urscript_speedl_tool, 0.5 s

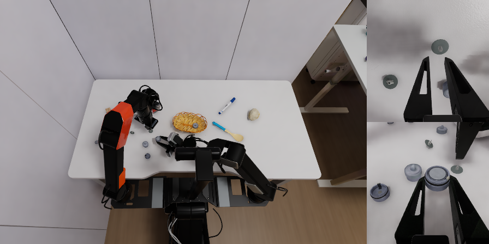R -109 882 397, -89 15 43, 43 0 90, 26. L -170 898 474, 2 100 1, 86 -1 -51, 18. Camera 937, 1 87 49, 100 -1 0

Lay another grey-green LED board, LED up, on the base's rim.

speedl(in_tool([0.000, 0.000, 0.000, 0.00, 0.00, 0.00]), a=5) # right
rq_move(255) # right
speedl(in_tool([0.000, -0.001, 0.001, 0.00, -0.01, -0.01]), a=5) # left
rq_move(207) # left
